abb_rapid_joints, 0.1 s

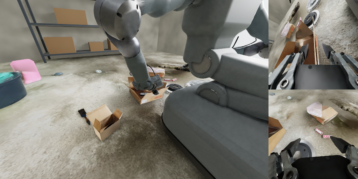R joints -95 56 40 105 24 -21 -15, 410 -350 220, 76 18 -62, 26 -97 3, 101. L joints 89 -24 11 -104 26 -16 -4, 197 140 160, 38 -72 -58, -82 3 -57, 49. Camera -368 635 569, 78 -39 -48, -45 -89 0
T_ROB_R: MoveAbsJ [-95.2,56.2,40.2,105.4,24.4,-21.1,-15.3], vmax, fine, tool0;
T_ROB_R: g_MoveTo 101.4;
T_ROB_L: MoveAbsJ [89.2,-23.6,10.8,-104.4,26.1,-16.0,-3.7], vmax, fine, tool0;
T_ROB_L: g_MoveTo 49.4;

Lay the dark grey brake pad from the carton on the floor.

T_ROB_L: MoveAbsJ [91.6,-20.0,10.2,-106.1,25.1,-16.7,-6.4], vmax, fine, tool0;
T_ROB_L: g_MoveTo 49.6;
